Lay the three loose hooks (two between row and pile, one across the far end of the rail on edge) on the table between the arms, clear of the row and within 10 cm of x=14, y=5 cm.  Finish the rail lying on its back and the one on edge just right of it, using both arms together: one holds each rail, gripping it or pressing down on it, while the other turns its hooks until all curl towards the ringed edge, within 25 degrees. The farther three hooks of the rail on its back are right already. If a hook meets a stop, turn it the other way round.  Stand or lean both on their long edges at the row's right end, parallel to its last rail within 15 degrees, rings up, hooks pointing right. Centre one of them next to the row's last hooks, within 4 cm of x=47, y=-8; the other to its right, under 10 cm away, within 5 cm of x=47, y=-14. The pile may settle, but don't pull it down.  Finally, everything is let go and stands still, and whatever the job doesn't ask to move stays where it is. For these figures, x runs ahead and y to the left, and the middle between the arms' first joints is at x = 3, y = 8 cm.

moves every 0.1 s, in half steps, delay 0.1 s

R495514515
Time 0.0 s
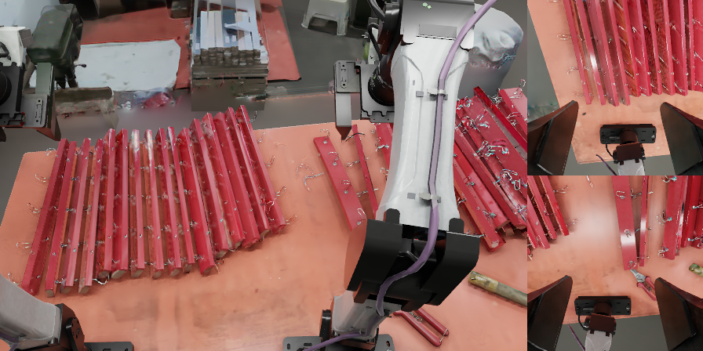C551 R545612365499588547600500500087 L405613363501587548600499500087

R493526529498498498500
R482566554492496497494
R468596578486492497494
R461626593479492496480
R462632600477492494483
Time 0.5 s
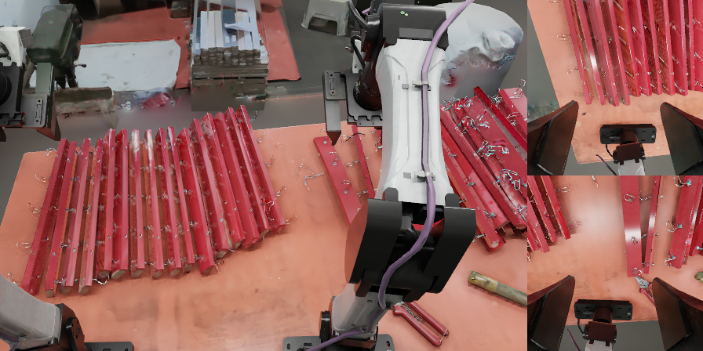C551 R540623372497592540600501505078 L405613363501587548600499500087

R462632600479494494474
R460630599479494494483
R460632595479494492474
R459634593479492492483
R465622586485494494480
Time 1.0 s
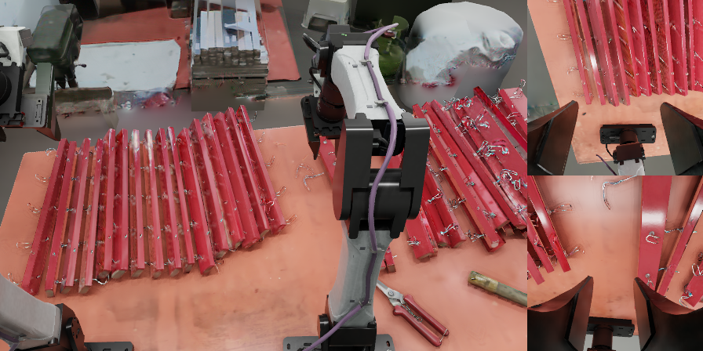C551 R532653390496598519599502513038 L405613363501587548600499500087

R470608580491494495490
R480588560495496494494
R485576548497498494500
R489552531497498494500
R492534521
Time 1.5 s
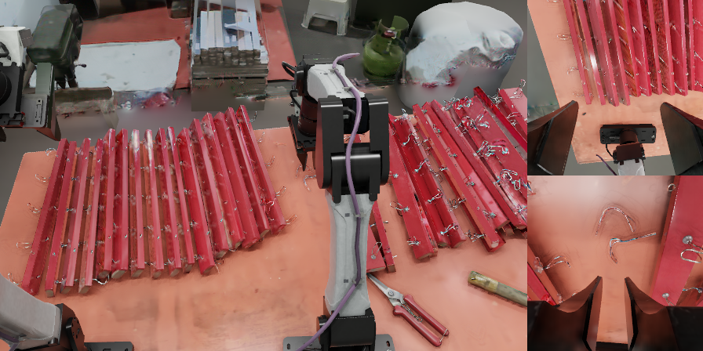C551 R526678401497600509599502517023 L405613363501587548600499500087

R494514515
R497504510
R497502506
R498502504
hold
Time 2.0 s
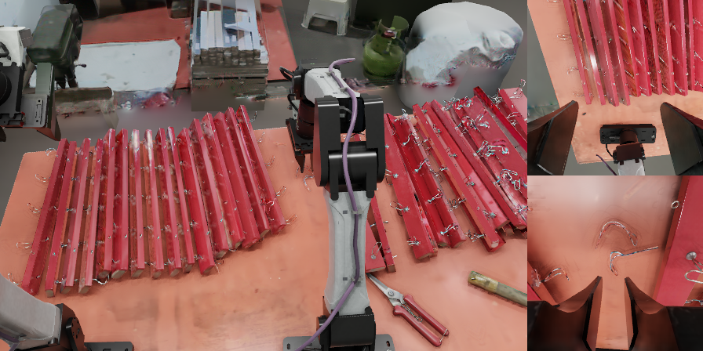C551 R526679403497599510598501517023 L405613363501587548600499500087

hold
hold
hold
R500500496
R501500494
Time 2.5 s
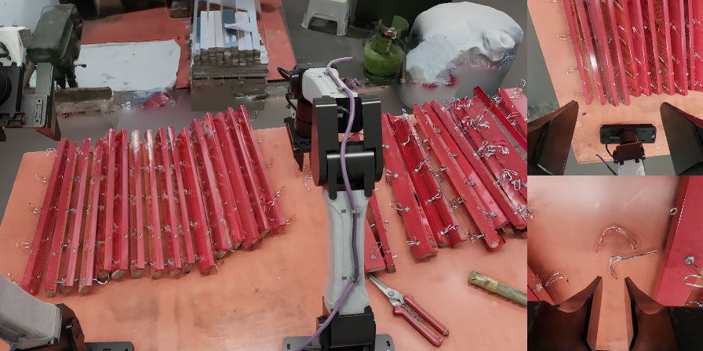C551 R526679404498599511598500517023 L405613363501587548600499500087

R501500494
R501500494
R499500494
R499506492494500501500
R499514490492500499500
R499528486488500499500
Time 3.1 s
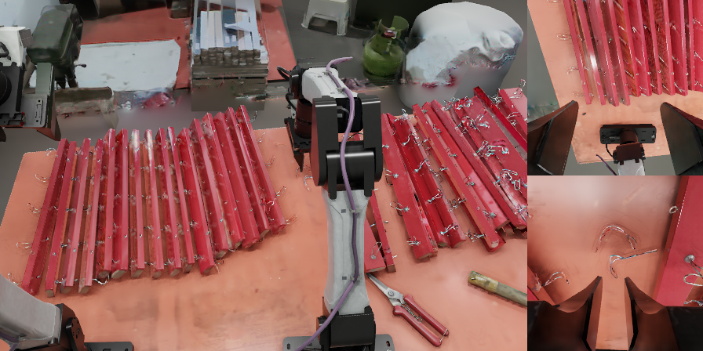C551 R526680404499600510599500517023 L405613363501587548600499500087

R498540482486500499500
R498542482486500499500
R498540484486500499500
R499530486490500499500
R499520490492500499500
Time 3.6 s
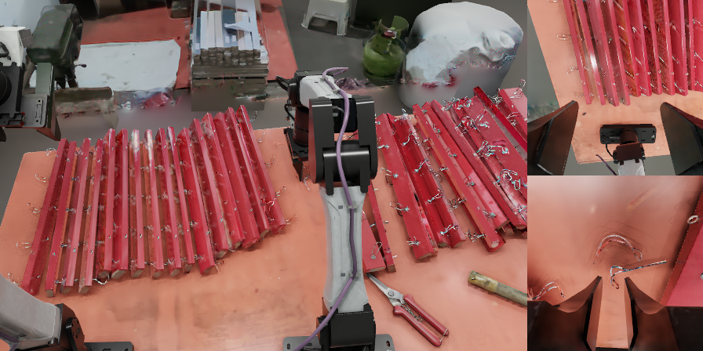C551 R526687402500600502599500517023 L405613363501587548600499500087

R499508492
R499502494
R501500494
R500500496
R502500496
R500500496
R500502496
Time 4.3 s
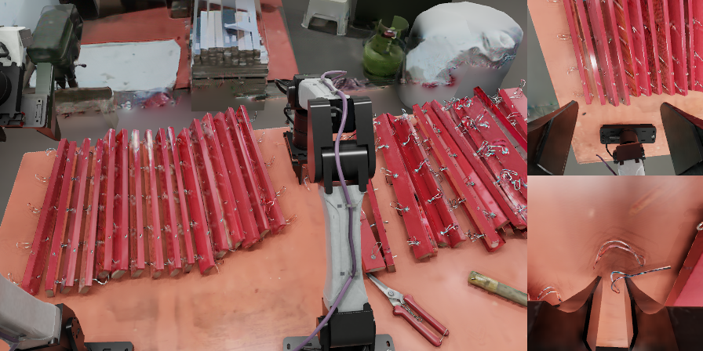C551 R526689401500600500599500517023 L405613363501587548600499500087

hold
hold
R500502498500500500490
R500502498500500500490
R500500498500500500488
R500500498500500500494
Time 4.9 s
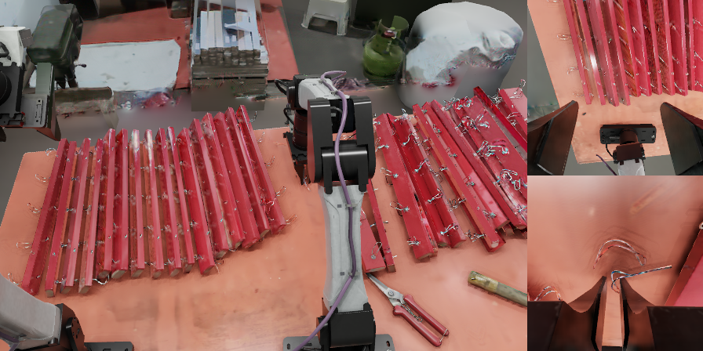C551 R526689401500600499599500517012 L405613363501587548600499500087

R500502498500500500491
hold
R500488502504500502500
R501476506508500501500
R499456510512500503500
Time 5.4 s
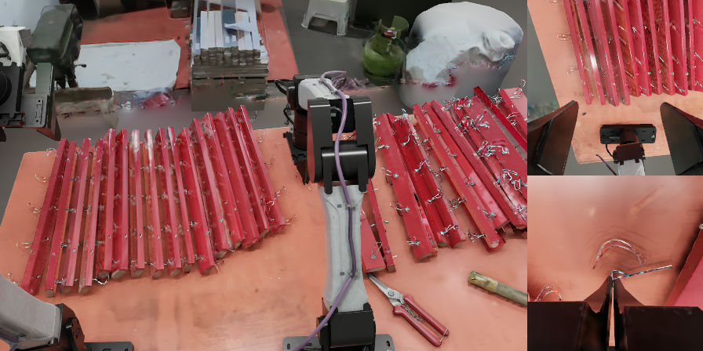C551 R526689401500600499599500517002 L405613363501587548600499500087

R499434514518500502499
R500422518522500502499
R498414520524500503499
R500422516523500504499
R499438512518500502499
R499454508514500503499
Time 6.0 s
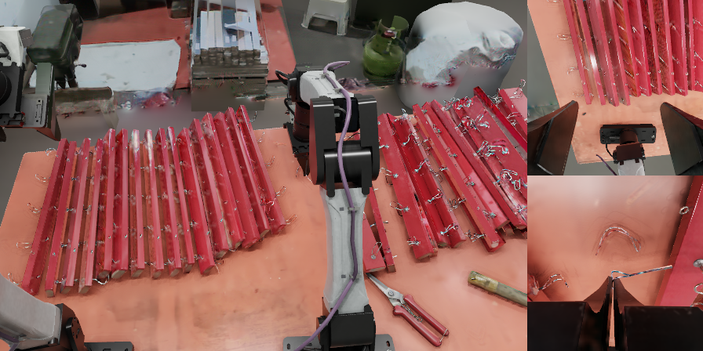C551 R525682403499600506599500517002 L405613363501587548600499500087

R501462506510500501499
R501464506510500501499
R501464506510500501499
R501464506510500501499
R501464506510500501499
R501466506510500501499
R500476504506500501499
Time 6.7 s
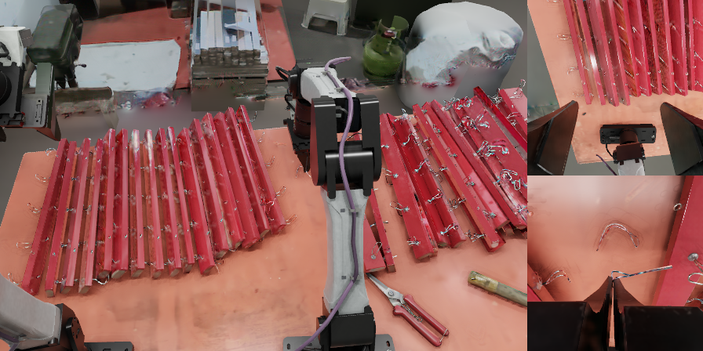C551 R525679403499600509599499517002 L405613363501587548600499500087

R500490502
R500504498
R502506498
R500506498
R500506498
R500506498
R500506500
R500506500
R500506500
R500506500
R500506500
R497490490498498500499
R492474483498496500499
R486446461498486500499
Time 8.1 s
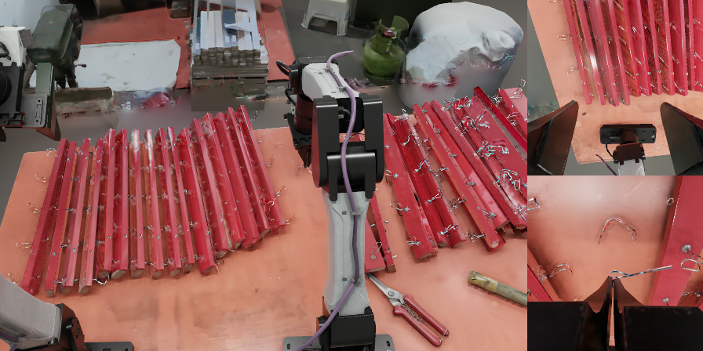C551 R525676403499599510599499517002 L405613363501587548600499500087

R478420444502478502499
R478424420508468501499
R482442403510460503499
R490470384508452503499
R492492386510446503499
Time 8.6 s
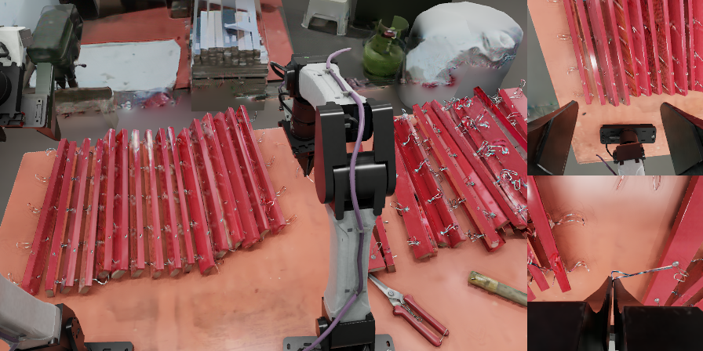C551 R524667384499600507594499533002 L405613363501587548600499500087

R478502384511442505499
R464500385513440507499
R441500394515442508499
R425504399513446509499
R404508408511454509499
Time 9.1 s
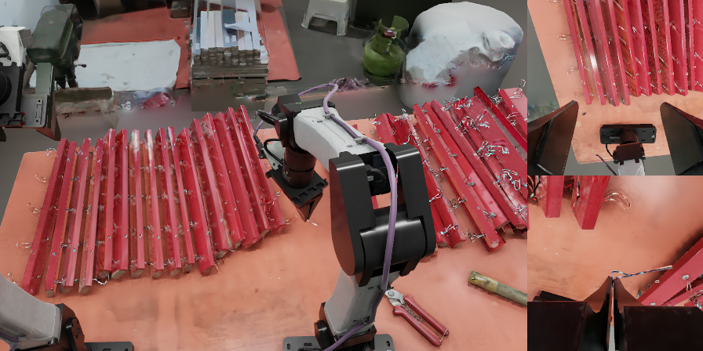C551 R518668356497600506577499564002 L405613363501587548600499500087

R390512409509460509499
R378514412509468509499
R374514411507474509499
R374514411507478509499
R374514411505482510499
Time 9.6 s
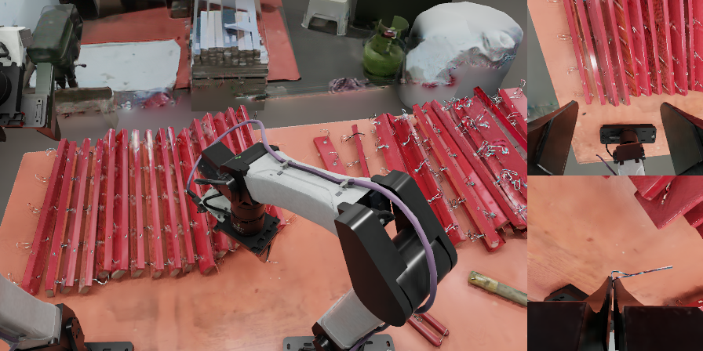C551 R494670334492600505551500586002 L405613363501587548600499500087

R376518410505484510499
R374522413505484508499
R378526432507488511499
R382530450508492515499
R411544475508500515499
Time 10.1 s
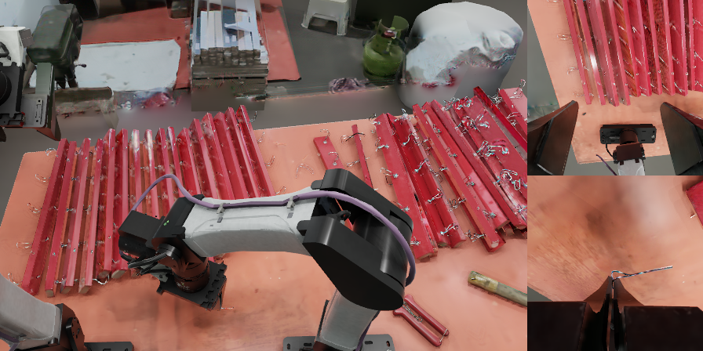C551 R474676314493600502534501594002 L405613363501587548600499500087

R435554491507502513499
R454554501507504511499
R472554503505502510499
R486546501504502504499
R492536501
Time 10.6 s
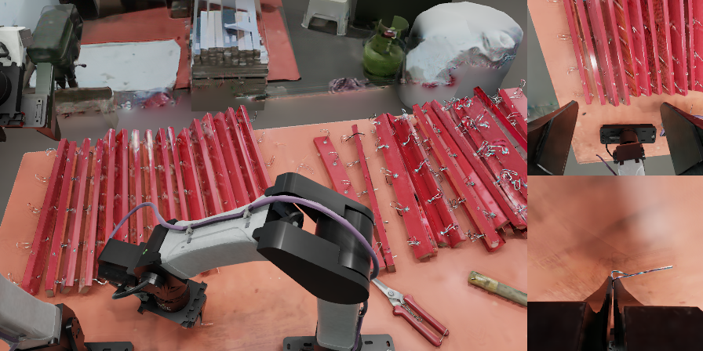C551 R469686312491600503534501594002 L405613363501587548600499500087

R488522503
R490516503
R492512503
R494512503
R496512500
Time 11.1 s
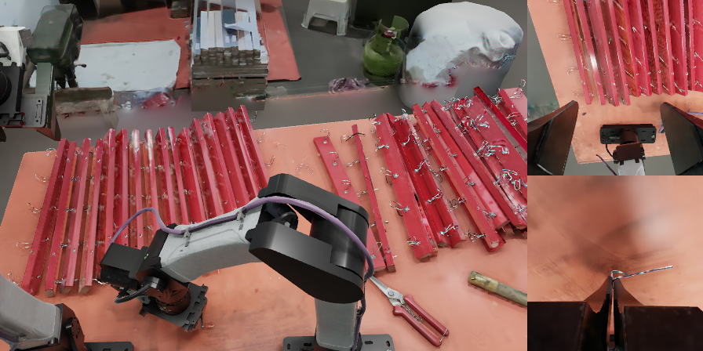C551 R468687312490599503534500594002 L405613363501587548600499500087

R496510500
R496508500
R498504502
hold
hold
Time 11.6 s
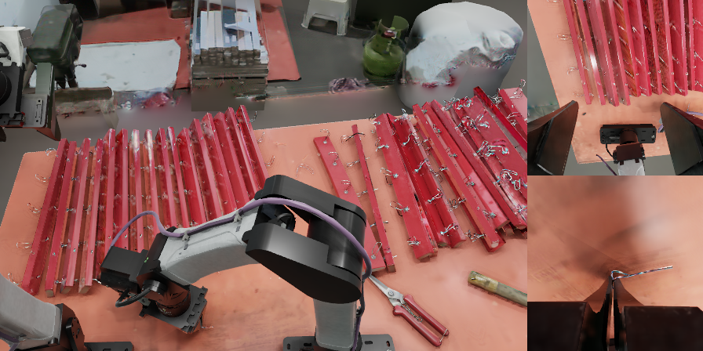C551 R468688312490599504534499594002 L405613363501587548600499500087

R498502502500500500519
R498502502500500500519
R511486505500500496515
R525466509497500492500
R537422524497502492500
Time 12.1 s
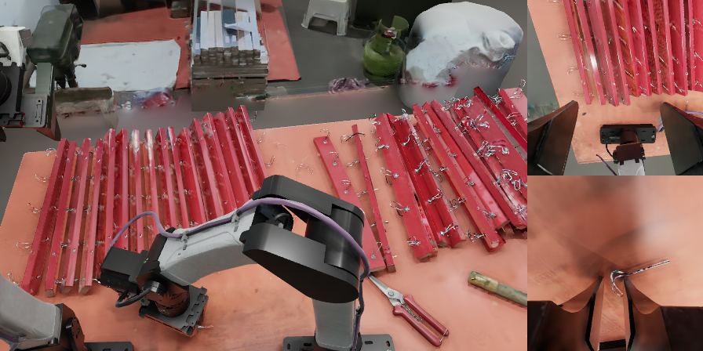C551 R468689312490599505534499594020 L405613363501587548600499500087

R544378540497502492500
R541352564498502500500
R540348576500502504500
R562386590498500500500
R579420598498498496500
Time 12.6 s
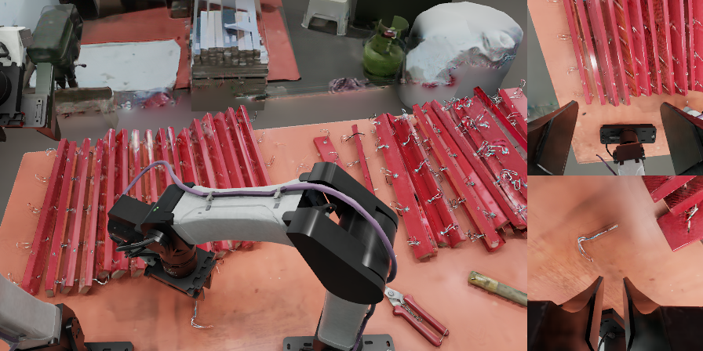C551 R472671324490599507541498591020 L405613363501587548600499500087

R588450611495498494500
R587458618496496498500
R579464622498494500500
R577472625496492498500
R575480623494492497500
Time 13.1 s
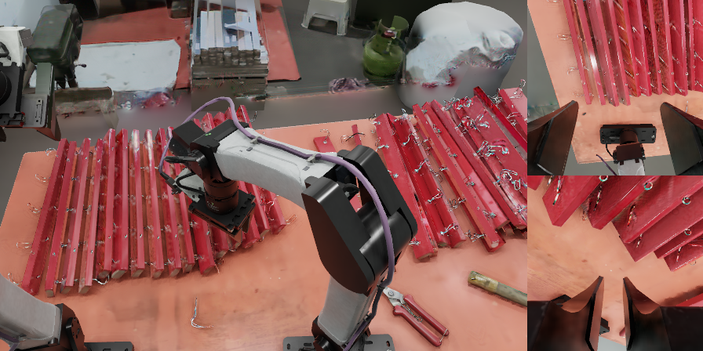C551 R490665351494599510550494586020 L405613363501587548600499500087

R575482623494492499500
R575478621494494501500
R575478621494494501500
R573478619494494501500
R572480615492496501500
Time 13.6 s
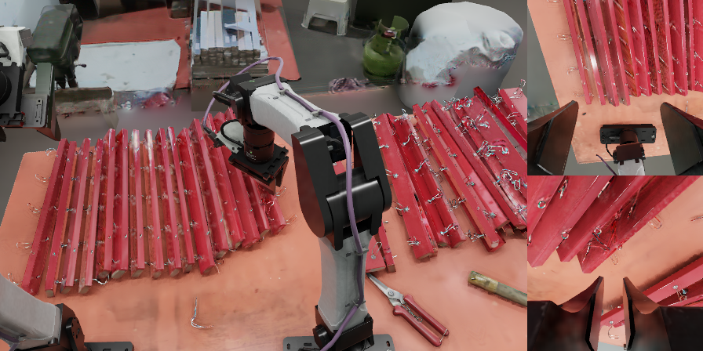C551 R506665380499599510555492583020 L405613363501587548600499500087

R568494610494496501500
R565506606494496503500
R560530590494496503500
R553550581494498503500
R540552558492498503500
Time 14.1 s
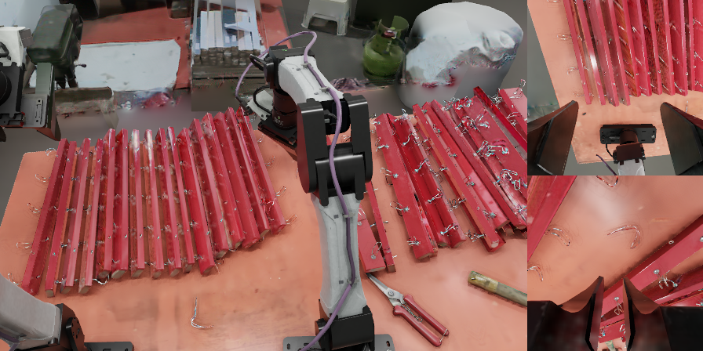C551 R522672407501599511559491581020 L405613363501587548600499500087

R531548549494496503500
R520526534498496504500
R513508525500496504500
R506494517501496506500
R502486516503496506500
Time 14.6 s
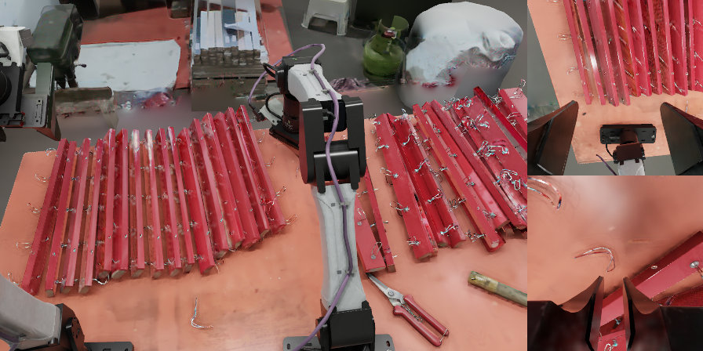C551 R526681413502600507559493581020 L405613363501587548600499500087

R503488510501496506500
R503488506500496504500
R502488504
R502490504
R502490504
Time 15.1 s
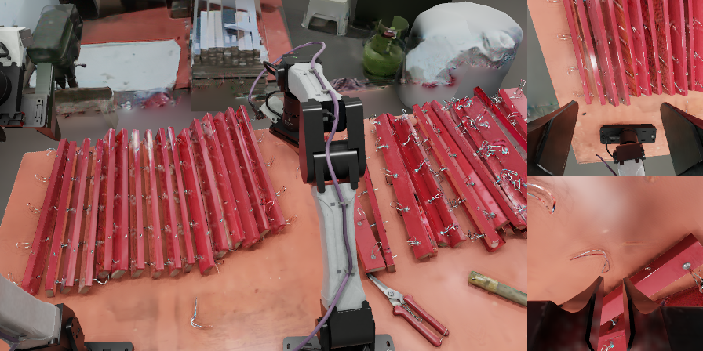C551 R526680414502600509558492581020 L405613363501587548600499500087

R500492500
R497498494
R497504490494500503500
R497504490
R497504494
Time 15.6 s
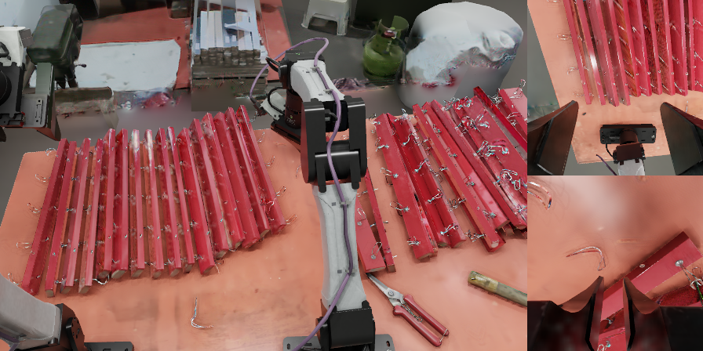C551 R526679415500600509558493582020 L405613363501587548600499500087

hold
hold
hold
hold
hold
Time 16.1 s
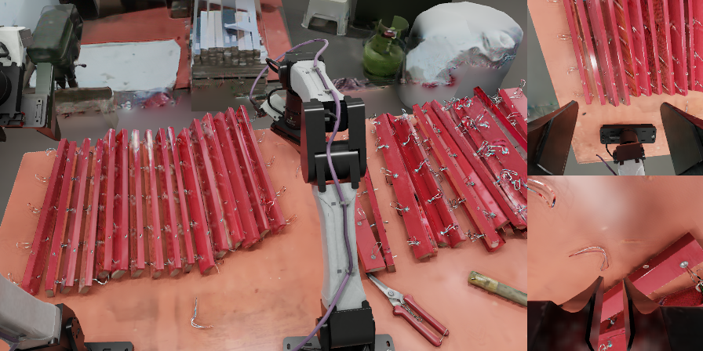C551 R526680414500600508558494582020 L405613363501587548600499500087

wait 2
R502506498
R502514496498500500500
R503530492494500499500
R505544487490500499500
R505554485488500497500
R504554483486500497500
R505540487490500499500
R503528490494500499500
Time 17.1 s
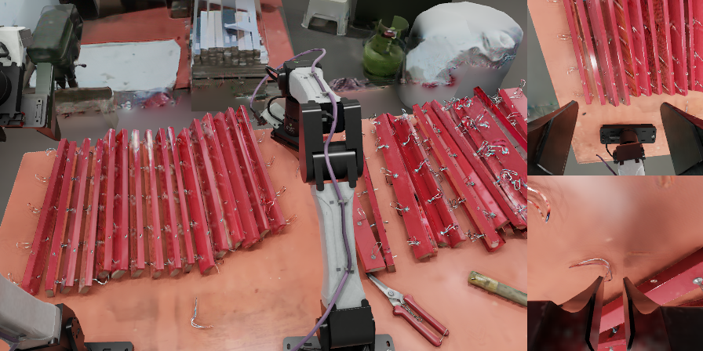C551 R526687413500600501557499582020 L405613363501588548600499500087

R503514494
R504508496
R504508496
R504508496
R504508496
R504508496
R504508496
R504508496
R502504498
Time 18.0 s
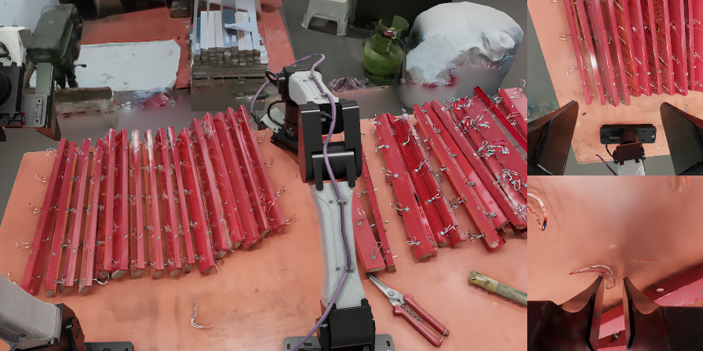C551 R527689412501600499558500582020 L405613363501588548600499500087

hold
R500496504
R500496504
R500496504
R500496504
R500496504
R500496504
R500496504
R500496504
R500498502502500500493
R500498504502500500493
R498498502500500500489
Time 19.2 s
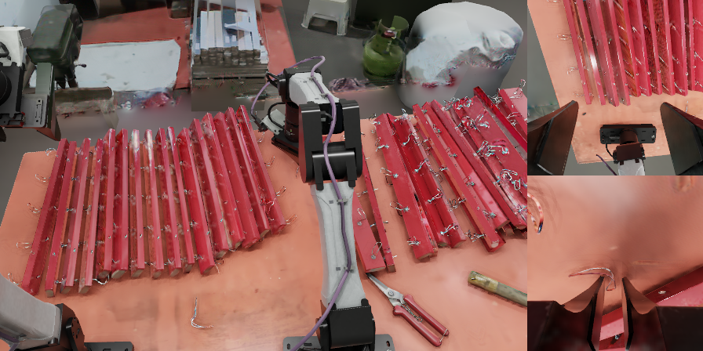C551 R527689412501600500558499582014 L405613363501588548600499500087

R498496498500500500493
R496498496498500502491
R496498496498500502495
R496484498502500502500
R496472502504500502500
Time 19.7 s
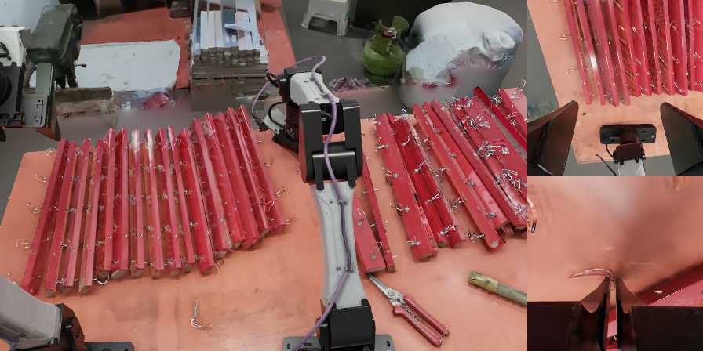C551 R527689412501600501558499582005 L405613363501588548600499500087

R495452507510500503496
R495430511515500505496
R495420513519500504496
R497414514519500504496
R497426510516500502496
R499444506512500501496
R498458504508500501496
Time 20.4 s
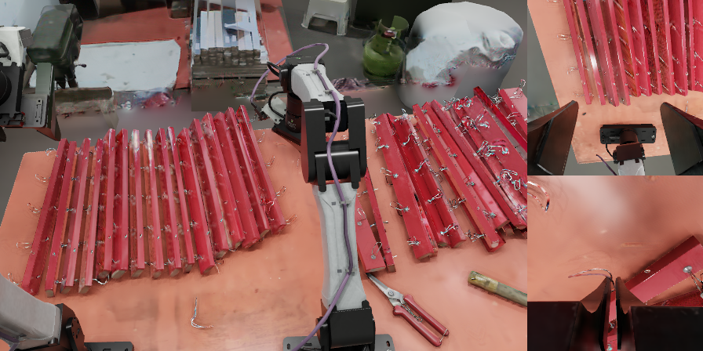C551 R527682414500600507558494581005 L405613363501588548600499500087

R498462502508500501496
R500462502506500501496
R500462502506500501496
R498462502508500501496
R498462502506500501496
R498466502506500501496
R500478500
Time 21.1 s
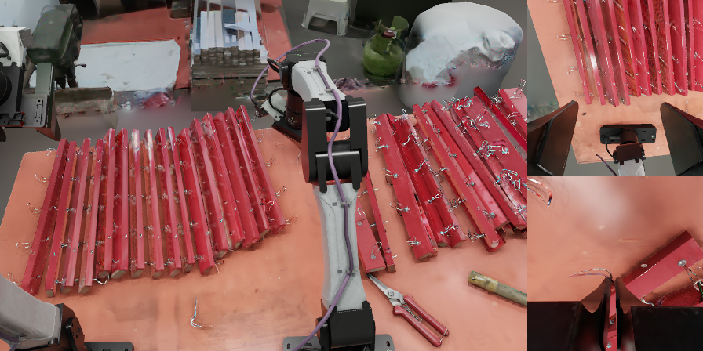C551 R527679415499600510558492581005 L405613363501588548600499500087

R500490500
hold
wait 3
R497484492
R494468485498498500496
R490438465500498500496
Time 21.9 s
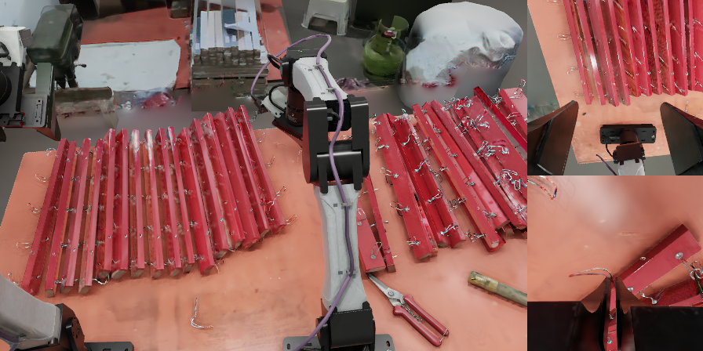C551 R527676414499599510558492581005 L405613363501588548600499500087

R487416451502496500496
R485430437504496500496
R484462423502494500496
R486504409496494498496
R487526415498494498496
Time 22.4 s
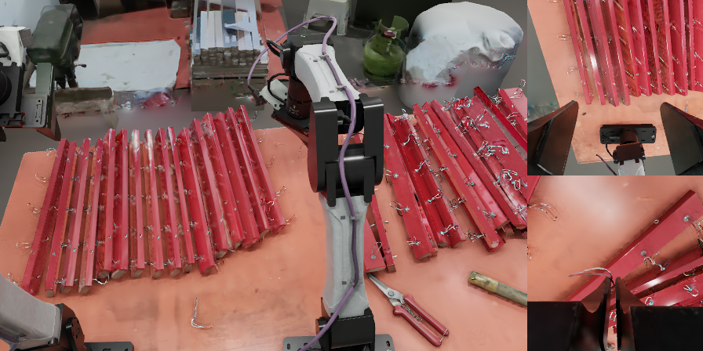C551 R526661400499599511556492583005 L405613363501588548600499500087

R488530409502494500496
R486524401506492501496
R482518385508492501496
R475516376508492501496
R461522373508492501496
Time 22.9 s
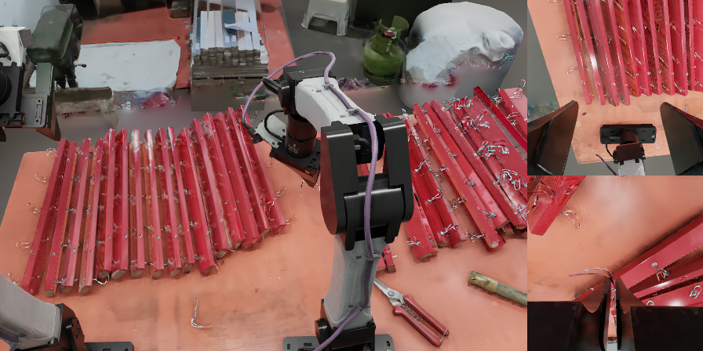C551 R524664373498600509550493586005 L405613363501588548600499500087

R451528374506494499496
R433534382504496500496
R422536388502498500496
R408538393502502500496
R403538396504506500496
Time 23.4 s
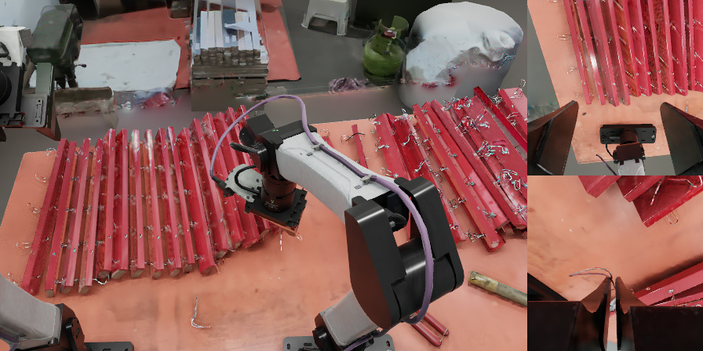C551 R509666345495599509538494592005 L405613363501588548600499500087

R399540398504508500496
R397540400506512499496
R409550417506514499496
R421564434506516499496
R452584463504520496496
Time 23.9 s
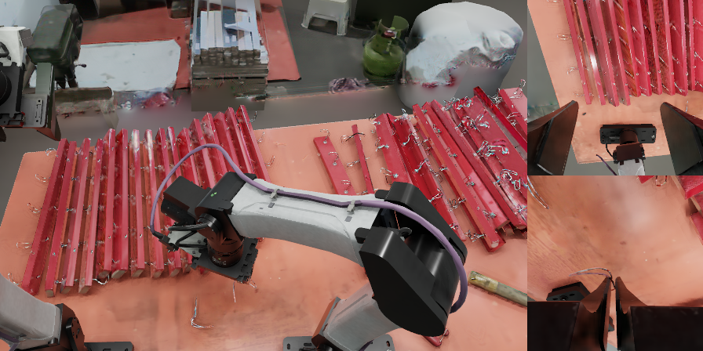C551 R488671324491599508532495595005 L405613363501588548600499500087

R472594481506518495496
R490588497506516495496
R496580502508510495496
R499562506508508495496
R503550506507506493496
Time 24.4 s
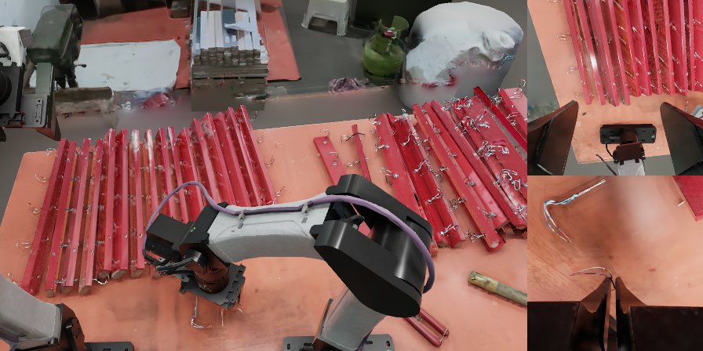C551 R485683320493600507537496593005 L405613363501588548600499500087

R503538506505504493496
R507534505505504493496
R511530505505502491496
R512530503505502491496
R514528503505502491496
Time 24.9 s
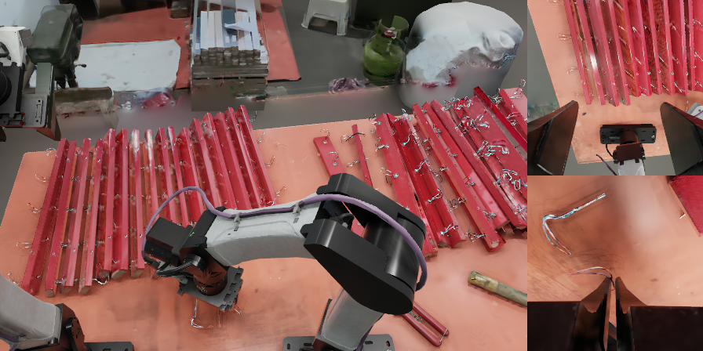C551 R484684320492599508538495592005 L405613363501588548600499500087

R514528503505502491496
R512524503503502492496
R504514504504502496496
R500506504
hold
